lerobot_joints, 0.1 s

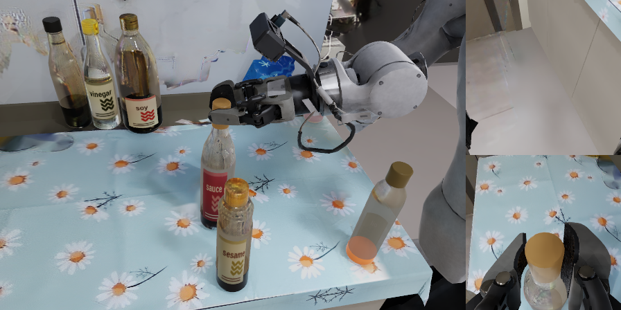R joints -39 -90 43 -103 -119 49 87, 550 -40 248, 95 -17 -26, -17 -98 -1, 28. L joints 95 -73 -148 -117 14 -50 -71, 356 451 180, 90 -36 -25, -37 -93 2, 121. Camera 633 402 546, -19 -74 -65, -98 20 6
{"right_j1.pos": -39.0, "right_j2.pos": -90.4, "right_j3.pos": 42.7, "right_j4.pos": -103.3, "right_j5.pos": -118.7, "right_j6.pos": 49.4, "right_j7.pos": 86.7, "right_grip.pos": 23, "left_j1.pos": 94.9, "left_j2.pos": -72.9, "left_j3.pos": -148.2, "left_j4.pos": -117.0, "left_j5.pos": 14.4, "left_j6.pos": -49.5, "left_j7.pos": -71.1, "left_grip.pos": 100}

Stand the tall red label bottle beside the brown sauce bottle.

{"right_j1.pos": -38.4, "right_j2.pos": -90.8, "right_j3.pos": 43.0, "right_j4.pos": -103.4, "right_j5.pos": -119.1, "right_j6.pos": 48.7, "right_j7.pos": 87.5, "right_grip.pos": 0, "left_j1.pos": 94.9, "left_j2.pos": -72.9, "left_j3.pos": -148.2, "left_j4.pos": -117.0, "left_j5.pos": 14.4, "left_j6.pos": -49.5, "left_j7.pos": -71.1, "left_grip.pos": 100}
